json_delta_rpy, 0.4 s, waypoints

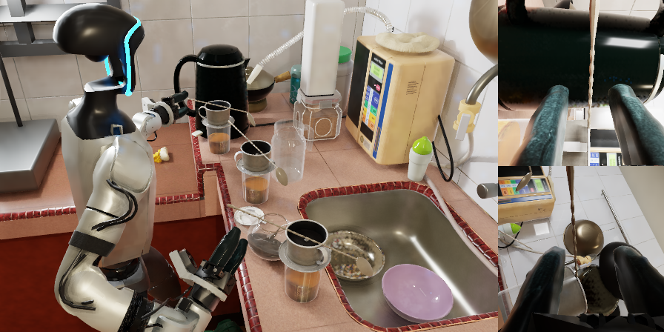R 150 -230 230, 79 37 49, -43 -25 87, 35. L 290 351 243, 88 48 -3, 3 1 100, 30. Camera -119 -733 738, 42 74 -53, 87 -50 0

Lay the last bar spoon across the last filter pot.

{"right": {"position": {"x": 0.0, "y": 0.1, "z": 0.1}, "grip": 0.50}, "left": {"position": {"x": -28.5, "y": -7.3, "z": 6.3}, "rotation": {"roll": -0.4, "pitch": -1.1, "yaw": -2.5}, "grip": 0.55}}
